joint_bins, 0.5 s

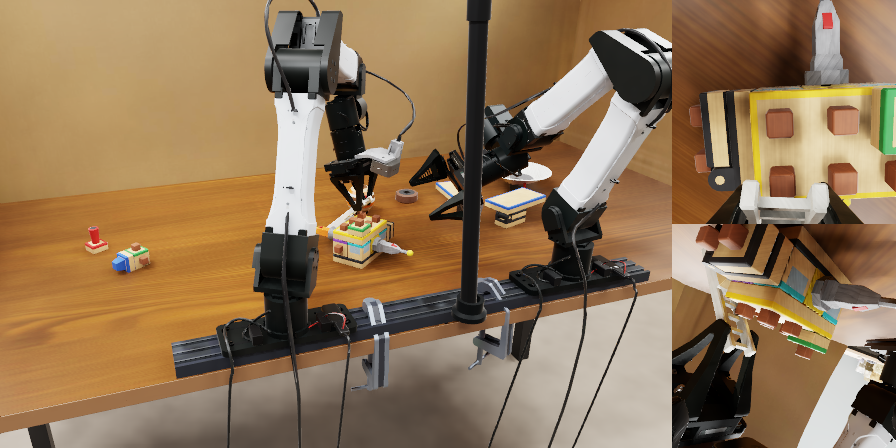R joints 7 67 22 -9 -59 107, 204 -74 116, 17 89 -42, -94 2 -34, 95. L joints -31 112 88 -72 14 111, 266 31 98, -22 -15 -96, -60 80 1, 32. Camera -722 420 517, 87 -30 -40, -33 -95 -1

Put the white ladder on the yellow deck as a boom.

128 128 128 128 128 128 255 135 125 166 96 123 126 0
